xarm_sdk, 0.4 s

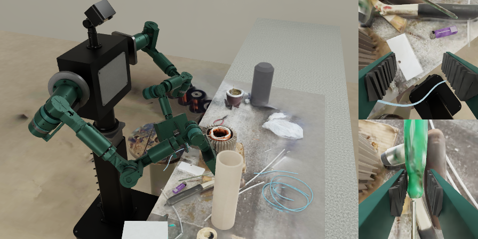R 593 -122 89, 39 27 -88, 51 -86 -4, 24. L 392 -88 111, 43 -29 -86, -58 -81 -2, 57. Camera 787 -1179 1086, -28 77 -56, 94 34 0
right.set_servo_cartesian([592.5, -122.0, 88.9, -177.6, -28.2, 29.7])
right.set_gripper_position(260)
left.set_servo_cartesian([392.1, -88.0, 111.3, -178.6, -30.9, -36.4])
left.set_gripper_position(606)

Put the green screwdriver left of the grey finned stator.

right.set_servo_cartesian([541.2, -142.7, 95.0, -177.8, -26.9, 51.0])
right.set_gripper_position(0)
left.set_servo_cartesian([398.2, -94.1, 156.5, -178.6, -33.1, -65.1])
left.set_gripper_position(588)
